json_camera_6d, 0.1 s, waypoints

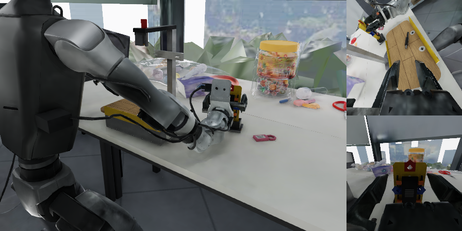R 157 -59 804, 36 -53 77, 93 12 -35, 82. L -157 -78 846, 66 73 -19, -74 58 -34, 31. Camera 359, 0 -92 -38
{"right": {"position": [0.157, -0.059, 0.804], "rotation": [-0.095, -0.839, -0.535, 0.929, 0.119, -0.351], "gripper": 0.082}, "left": {"position": [-0.157, -0.078, 0.846], "rotation": [0.137, -0.358, -0.923, -0.740, 0.582, -0.336], "gripper": 0.031}}

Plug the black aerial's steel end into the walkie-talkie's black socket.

{"right": {"position": [0.149, -0.056, 0.781], "rotation": [-0.100, -0.834, -0.542, 0.926, 0.121, -0.357], "gripper": 0.083}, "left": {"position": [-0.157, -0.077, 0.846], "rotation": [0.136, -0.359, -0.924, -0.741, 0.582, -0.335], "gripper": 0.032}}
